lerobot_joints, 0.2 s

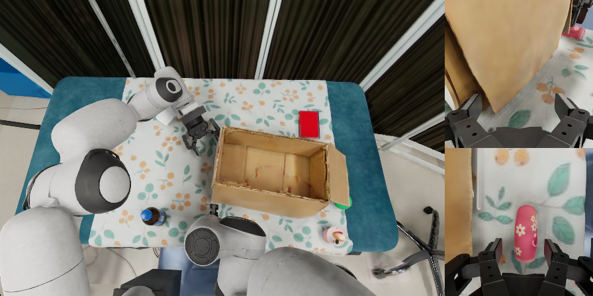R joints 27 5 14 -160 -44 168 134, 275 23 50, 17 -1 -99, -98 11 -17, 52. L joints 12 66 -26 -67 -16 85 93, 550 51 41, -69 -52 -50, -60 80 1, 85. Camera 244 -14 848, 36 2 -93, 4 -100 0
{"right_j1.pos": 26.8, "right_j2.pos": 4.9, "right_j3.pos": 13.6, "right_j4.pos": -159.6, "right_j5.pos": -43.8, "right_j6.pos": 168.5, "right_j7.pos": 134.4, "right_grip.pos": 61, "left_j1.pos": 11.8, "left_j2.pos": 66.2, "left_j3.pos": -25.9, "left_j4.pos": -67.3, "left_j5.pos": -15.6, "left_j6.pos": 84.6, "left_j7.pos": 93.1, "left_grip.pos": 100}

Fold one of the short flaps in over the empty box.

{"right_j1.pos": 28.2, "right_j2.pos": -8.7, "right_j3.pos": 16.3, "right_j4.pos": -165.1, "right_j5.pos": -17.5, "right_j6.pos": 162.2, "right_j7.pos": 112.3, "right_grip.pos": 100, "left_j1.pos": 12.7, "left_j2.pos": 65.3, "left_j3.pos": -25.7, "left_j4.pos": -69.2, "left_j5.pos": -14.8, "left_j6.pos": 84.9, "left_j7.pos": 95.1, "left_grip.pos": 100}
